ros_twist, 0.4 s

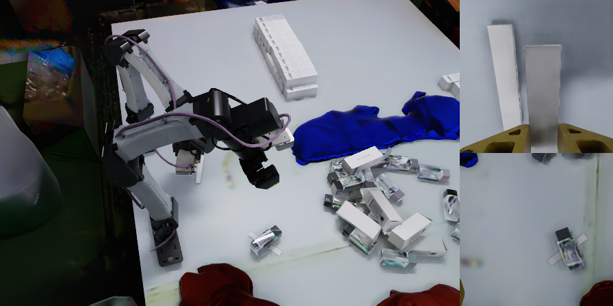R 276 -251 319, 48 0 -88, 3 -100 1, 94. L 133 3 55, 0 1 -100, -93 36 0, 15. Camera 38 -748 1086, 18 58 -80, 96 -29 0

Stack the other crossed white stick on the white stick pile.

right_twist: {linear: {x: 0.000, y: 0.000, z: 0.000}, angular: {x: 0.00, y: 0.00, z: 0.00}}
right_gripper: {position: 0.094}
left_twist: {linear: {x: 0.014, y: -0.006, z: -0.012}, angular: {x: 0.00, y: 0.00, z: 0.00}}
left_gripper: {position: 0.010}
